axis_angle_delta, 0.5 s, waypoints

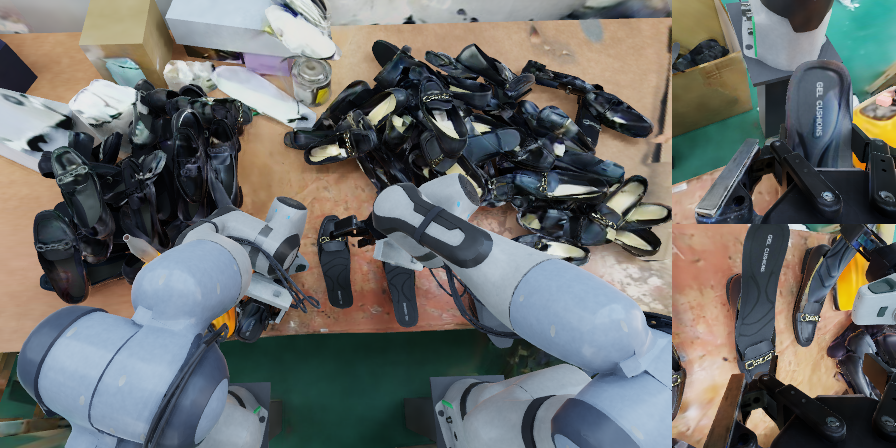R 386 10 206, 0 65 -76, 1 76 65, 88. L 215 240 104, -60 34 -72, 35 93 14, 64. Camera 51 53 1123, 38 -2 -92, -3 -100 1

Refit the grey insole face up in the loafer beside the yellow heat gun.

right position: 0.0 0.0 0.0; gripper: 8.8
left position: 1.1 -0.1 -1.6; rotation: -0.21 -0.98 0.04 4.4; gripper: 2.4
